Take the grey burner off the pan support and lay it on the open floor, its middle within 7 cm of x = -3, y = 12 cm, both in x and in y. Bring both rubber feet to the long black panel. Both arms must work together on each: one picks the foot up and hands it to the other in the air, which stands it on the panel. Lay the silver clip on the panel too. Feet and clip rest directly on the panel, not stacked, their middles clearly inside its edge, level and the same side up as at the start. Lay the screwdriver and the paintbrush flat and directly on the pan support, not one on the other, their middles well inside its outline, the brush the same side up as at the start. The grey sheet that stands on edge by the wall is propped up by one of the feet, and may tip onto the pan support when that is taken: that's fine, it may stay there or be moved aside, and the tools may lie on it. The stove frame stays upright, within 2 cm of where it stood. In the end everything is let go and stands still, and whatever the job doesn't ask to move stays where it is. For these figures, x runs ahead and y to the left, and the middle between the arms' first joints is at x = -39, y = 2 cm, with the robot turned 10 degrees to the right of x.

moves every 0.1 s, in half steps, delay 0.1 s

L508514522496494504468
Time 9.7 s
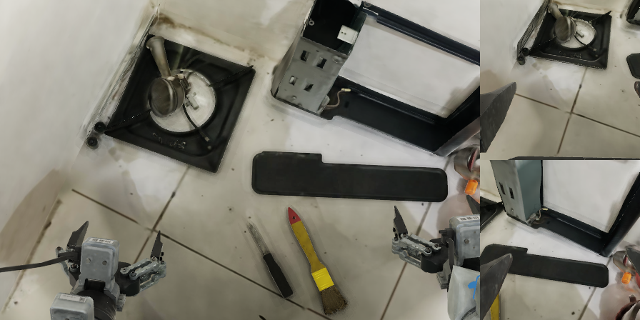C573 R567737309489556582599499514101e592664163 L460742301511561579599498487101e439663159

L513526545495490508469
L523526561497488508478e512568557
L520530559495488508494e505566564
L526530556493490509500
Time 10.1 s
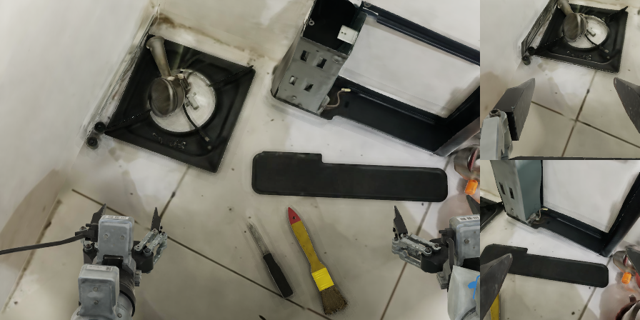C573 R567737309489556582599499514101e592664163 L461747309501564577600504495071e443673166

L524530558495488508500
L522530559495488508500e519558573
L520532557493488509500e508554580
L522530559495490510500
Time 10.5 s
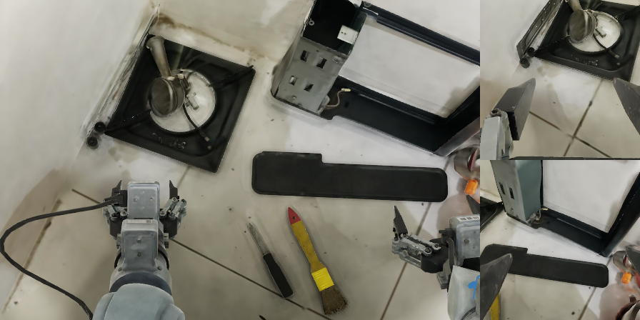C573 R567737309489556582599499514101e592664163 L465754320490568573599511504071e448685180

L526532558495488508500
L522534555493488509500e530540582
L520532557493488509500e519536589
L518532559493490511500
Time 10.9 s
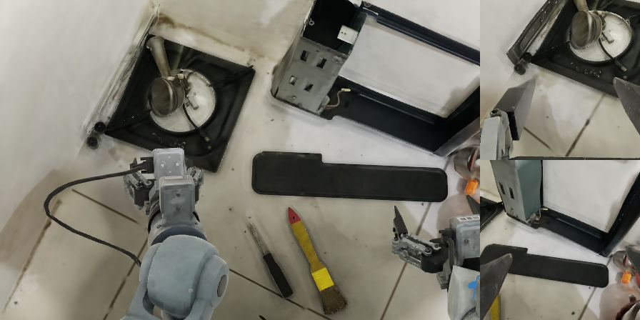C573 R567737309489556582599499514101e592664163 L469760332478570568598518512071e456693195

L524534556493488511500
L520534555493488511500
L520536555493488509500e511516601
L516532551493488511500e494512603
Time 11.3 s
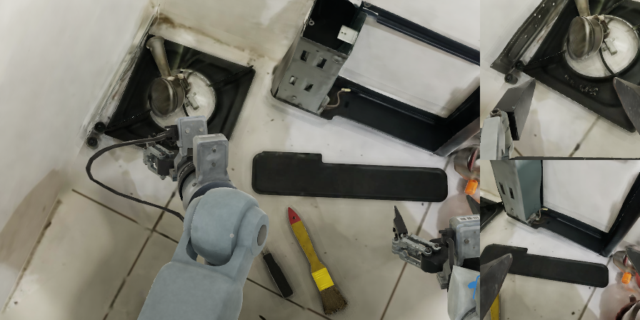C573 R567737309489556582599499514101e592664163 L473767343468572561595525520071e464698212

L513524547495492510500
L513520537496496506500
L507512520
L505510516498496504500e485498545
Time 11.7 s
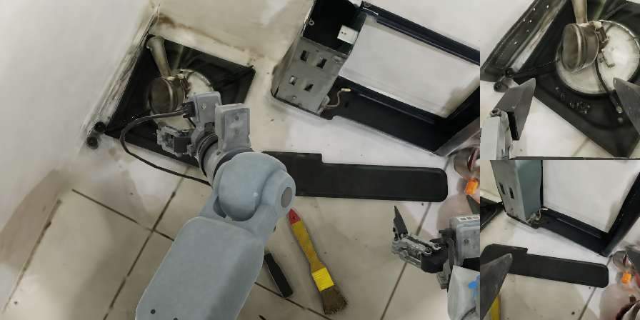C573 R567737309489556582599499514101e592664163 L475771351460572557592531525071e464699230

L507510518498496504500e486496551
L504504524498498506500
L503508516
L505508514498498502500e491494539
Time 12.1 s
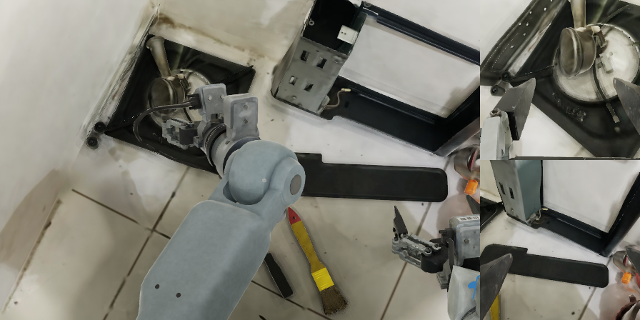C573 R567737309489556582599499514101e592664163 L476773354457572555590534527071e463699237

L503508512498496502500e483494543
L501502518
L503504514498498504500
L502504506
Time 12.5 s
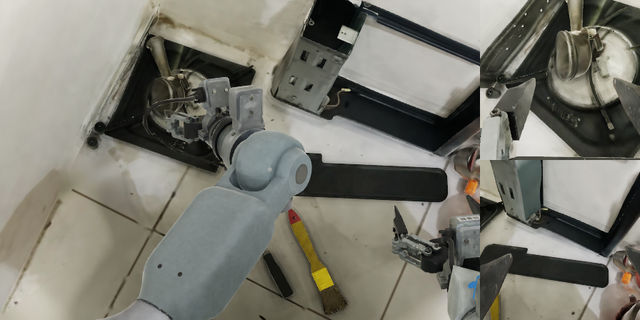C573 R567737309489556582599499514101e592664163 L477774356455572553589535528071e462698243

Le489498515
Le483498509
L496496504
hold
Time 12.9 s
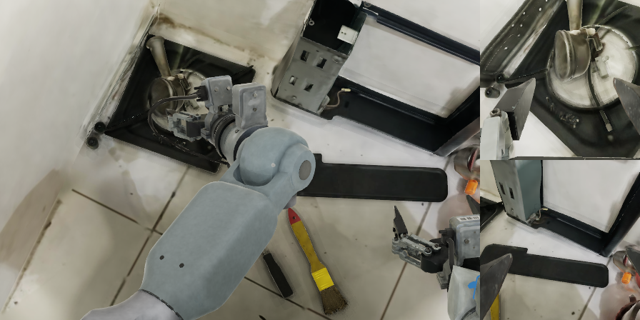C573 R567737309489556582599499514101e592664163 L477775357454572552589536529071e461697246

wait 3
L489514515500504500500
L480532530500508500500
L479524520
L483522515e471488536
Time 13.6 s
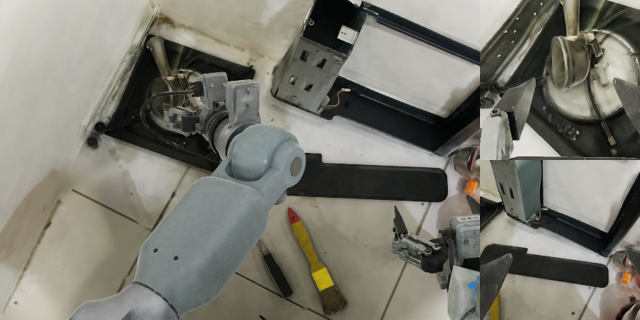C573 R567737309489556582599499514101e592664163 L474779360456572554590536526071e459696249

L488524521e471486544
L476520526
L489514513
L494514506
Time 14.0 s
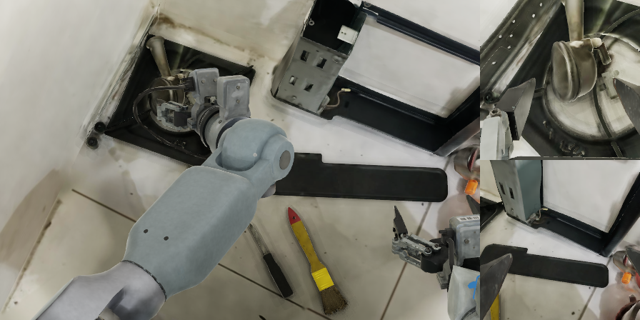C573 R567737309489556582599499514101e592664163 L472782364456572554590536526071e456694255

L497514510e486490523
L493514509e482488527
L487506513
L491510509
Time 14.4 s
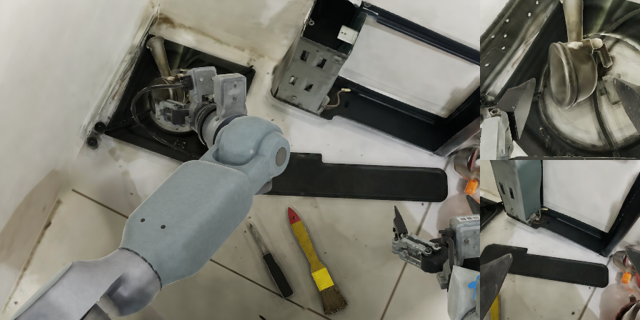C573 R567737309489556582599499514101e592664163 L471785365456572554590536526071e454693259

L495512508
L497512508
L498508504e489492517
Le487494511
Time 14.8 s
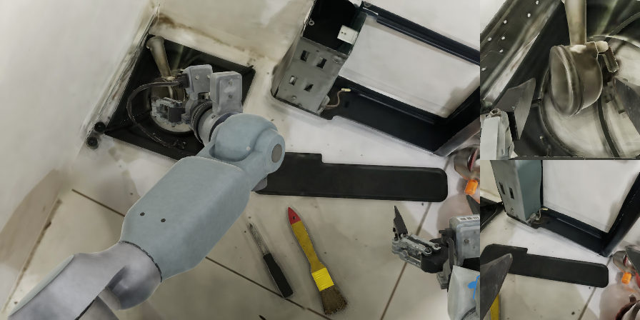C573 R567737309489556582599499514101e592664163 L469787367456572554590535526071e455692261

L498496504
hold
hold
L498500500500502500460
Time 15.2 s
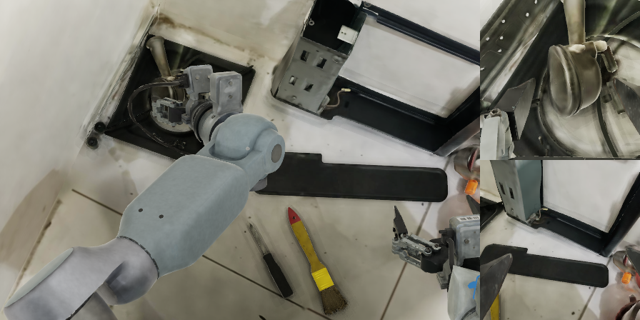C573 R567737309489556582599499514101e592664163 L469787367456572554590536526071e454691262

L500500500500502500460
L500500500500500500460
L502502498500500500460
L504502498500500498461
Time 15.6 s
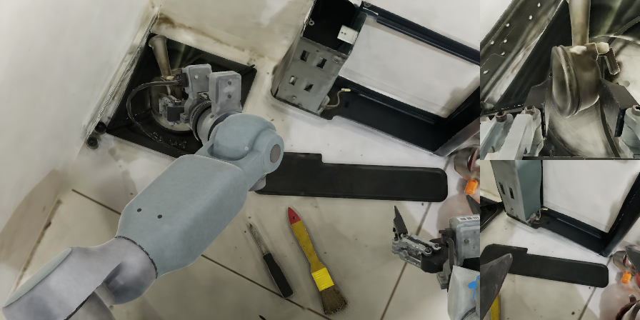C573 R567737309489556582599499514101e592664163 L469787367456571554590536525040e453691262

L502502498500500498461
L502502498500500500461
hold
hold
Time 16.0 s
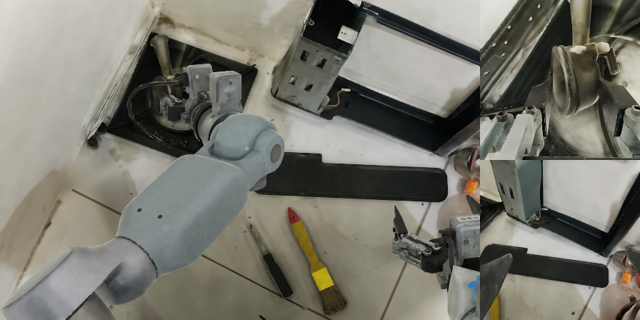C573 R567737309489556582599499514101e592664163 L469787367456571554590536525039e453691262

hold
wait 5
L500474498
L500446500
L503434492502500498465
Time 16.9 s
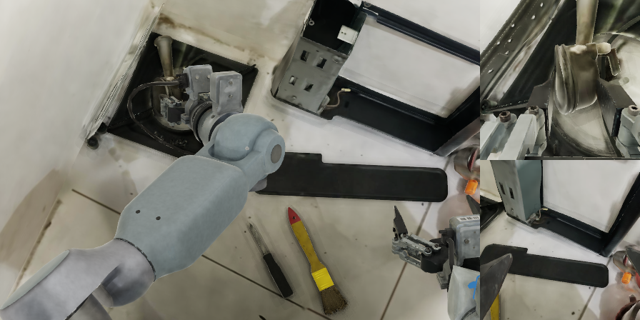C573 R567737309489556582599499514101e592664163 L469784366456572553590537525035e452692261

L505436482504500498467
L507460457502500500469
L508480443502500500469e465506464
L507492435502500498469e467506462
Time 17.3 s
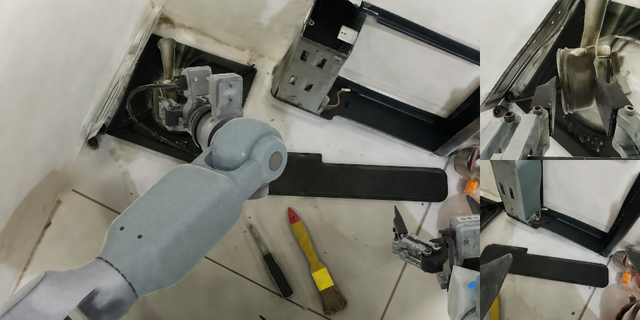C573 R567737309489556582599499514101e592664163 L470776359456572553590536525032e446693255

L503492438
L507494437
L507494437
L505494437
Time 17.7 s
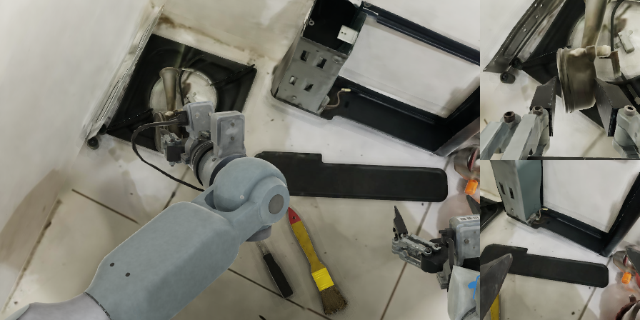C573 R567737309489556582599499514101e592664163 L471776345457572553590535525032e440695246

L505494437
L505494437e496508440
L505494435e499508434
L505496433
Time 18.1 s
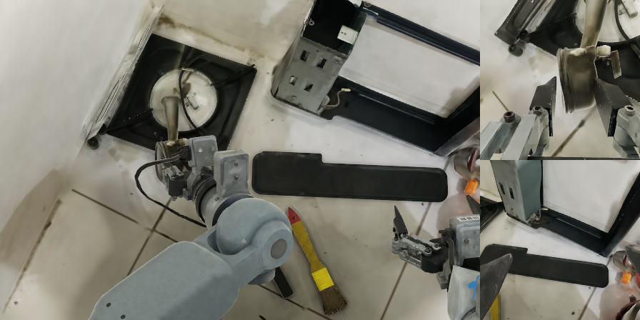C573 R567737309489556582599499514101e592664163 L472776332457572554590536525032e438696236

L503494436
L501494438
L503496436e505500431
L503496436e511500425
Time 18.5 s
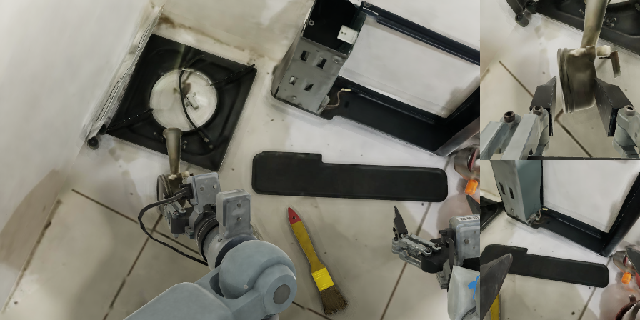C573 R567737309489556582599499514101e592664163 L473776318457572554590536525032e437696225

L505500431
L501496464
L500504474
L498510472e515498459
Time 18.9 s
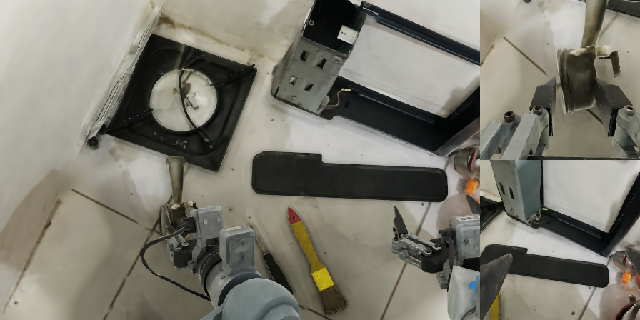C573 R567737309489556582599499514101e592664163 L474777307457573554590535525032e438695214

L499516464e519496453
L496522476
L494520498
L494516504
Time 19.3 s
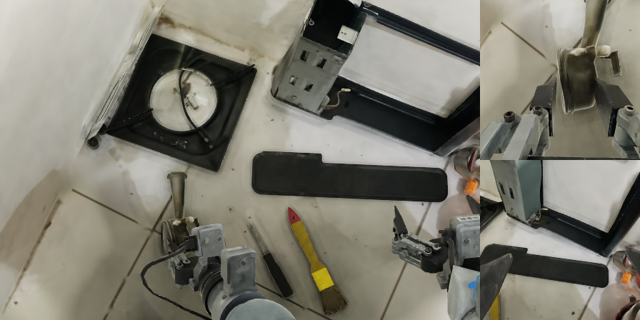C573 R567737309489556582599499514101e592664163 L474781301457573554590535525032e440695208

L497510508e514502493
L497508508e516502493
L496510502
L494514500
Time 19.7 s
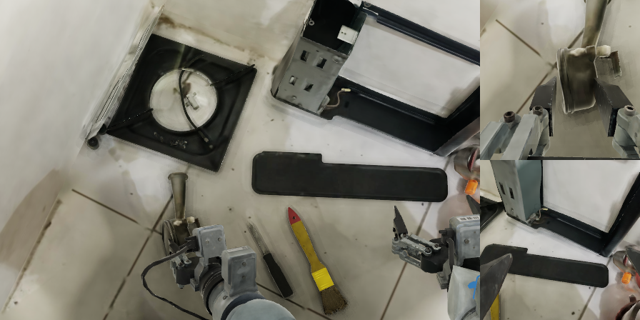C573 R567737309489556582599499514101e592664163 L474783302457572555590535525032e442695208

L494516500
L496516498
L496514494
L495514492
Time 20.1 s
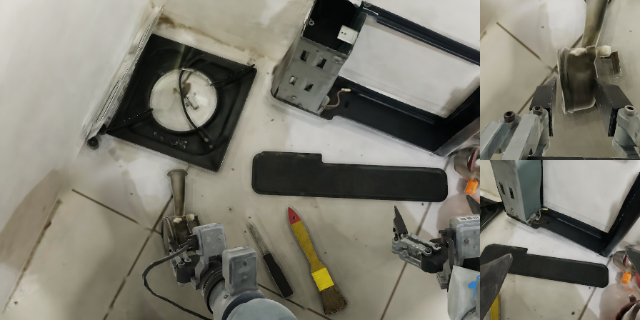C573 R567737309489556582599499514101e592664163 L474783303456571555590535526032e443696208

L495514492
L495514492
L495514492
L495514492
L495514492
L495514492496502500531
L495514492496502500531
L492506497498500502526
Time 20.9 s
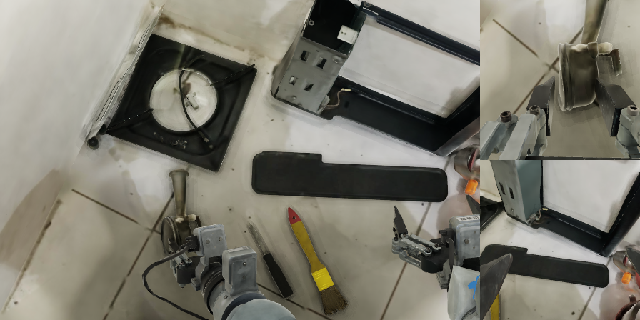C573 R567737309489556582599499514101e592664163 L474785302457572554590535525044e443696208

L496496504502500502508
L498496504
hold
hold
